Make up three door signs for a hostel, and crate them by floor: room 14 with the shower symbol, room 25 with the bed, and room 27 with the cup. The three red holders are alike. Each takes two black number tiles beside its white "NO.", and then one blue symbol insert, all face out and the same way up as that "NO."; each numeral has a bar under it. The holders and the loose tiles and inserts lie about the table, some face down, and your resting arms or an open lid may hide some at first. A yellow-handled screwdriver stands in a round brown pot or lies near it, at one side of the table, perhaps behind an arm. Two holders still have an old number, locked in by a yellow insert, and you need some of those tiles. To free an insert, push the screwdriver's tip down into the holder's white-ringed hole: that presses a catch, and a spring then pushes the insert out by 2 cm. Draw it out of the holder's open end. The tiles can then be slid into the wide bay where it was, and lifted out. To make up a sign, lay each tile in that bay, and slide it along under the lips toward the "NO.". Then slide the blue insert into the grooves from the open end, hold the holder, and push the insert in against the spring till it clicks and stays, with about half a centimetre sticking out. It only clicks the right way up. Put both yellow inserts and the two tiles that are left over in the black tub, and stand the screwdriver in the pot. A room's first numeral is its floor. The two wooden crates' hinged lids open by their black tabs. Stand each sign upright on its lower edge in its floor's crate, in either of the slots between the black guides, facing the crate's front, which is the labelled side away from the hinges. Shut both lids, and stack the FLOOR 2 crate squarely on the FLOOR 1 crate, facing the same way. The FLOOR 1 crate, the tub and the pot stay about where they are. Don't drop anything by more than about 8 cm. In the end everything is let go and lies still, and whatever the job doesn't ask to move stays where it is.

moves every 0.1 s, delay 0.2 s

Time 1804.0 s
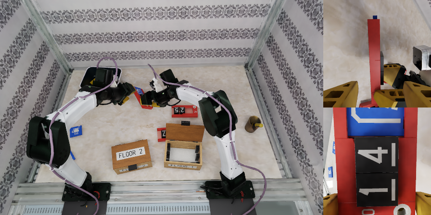C556 R475700385421561502557573537070 L459684389552570549567431528044

hold
hold
hold
hold
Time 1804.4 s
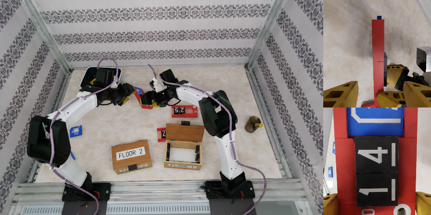C556 R475700385421561502557573537070 L459685389550571550567432529044

L505504504
L509508508500500499500
L512514510499500499500
L511515510
L509512510498499498500
L507507510
